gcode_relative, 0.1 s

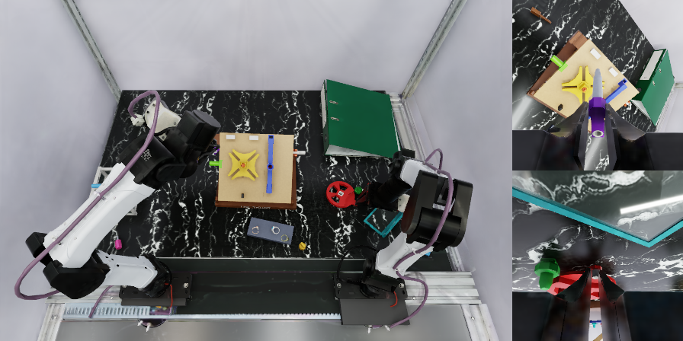R 259 -322 25, 3 17 -98, -97 26 2, 8. L 274 144 349, 82 10 -56, 47 -68 57, 17. Camera -178 10 968, 51 1 -86, 0 -100 -1

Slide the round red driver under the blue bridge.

T1 G91 G1 X0.4 Y-0.1 Z0.3 A-0.1 B-0.2 C0.0 S0.0
T2 G91 G1 X0.0 Y0.0 Z0.0 A0.0 B0.0 C0.0 S0.0
